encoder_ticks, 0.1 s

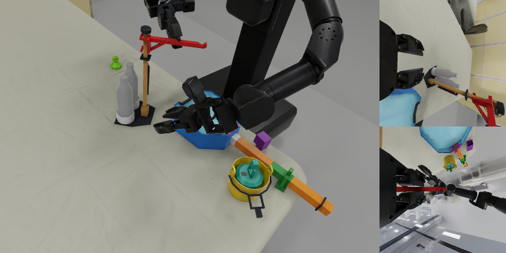R joints -38 -53 58 -120 26 -11 9, 410 63 383, 33 94 -13, 20 6 98, 16. L joints -62 51 -81 -68 50 1 -47, 562 186 191, 29 -77 -57, -94 -35 0, 42. Camera 989 687 865, -52 -46 -72, -75 65 13
1611,1443,2711,679,2339,1924,2151,16,1343,2625,1132,1278,2615,2056,1514,42

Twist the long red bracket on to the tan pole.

1651,1449,2717,721,2435,1882,2012,0,1343,2625,1132,1278,2615,2056,1514,43
